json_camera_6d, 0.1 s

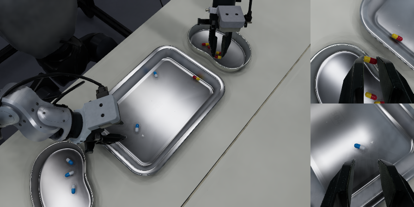R -74 56 539, 68 15 71, 23 88 -41, 29. L 152 -121 617, -1 91 41, -100 -1 -1, 16. Camera 549, -1 -44 -90
{"right": {"position": [-0.074, 0.056, 0.539], "rotation": [0.692, -0.443, -0.570, 0.228, 0.884, -0.409], "gripper": 0.029}, "left": {"position": [0.152, -0.121, 0.617], "rotation": [0.009, 0.412, -0.911, -1.000, -0.006, -0.012], "gripper": 0.016}}

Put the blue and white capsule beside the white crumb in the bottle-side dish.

{"right": {"position": [-0.068, 0.051, 0.543], "rotation": [0.690, -0.453, -0.564, 0.233, 0.877, -0.420], "gripper": 0.030}, "left": {"position": [0.165, -0.128, 0.621], "rotation": [0.027, 0.409, -0.912, -1.000, 0.023, -0.019], "gripper": 0.009}}
